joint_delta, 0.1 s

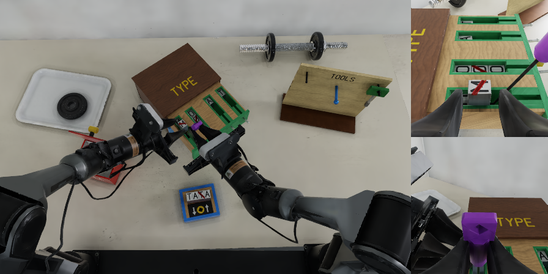R joints 58 92 -31 26 -51 -13, 294 5 203, 79 58 -18, 59 -80 0, 16. L joints -21 95 -35 53 -35 -30, 330 60 135, 52 -70 -50, -81 -59 0, 34. Camera -1 -4 865, 38 -2 -92, -3 -100 1

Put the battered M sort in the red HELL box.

R500500500500500500484 L490523482482500515501
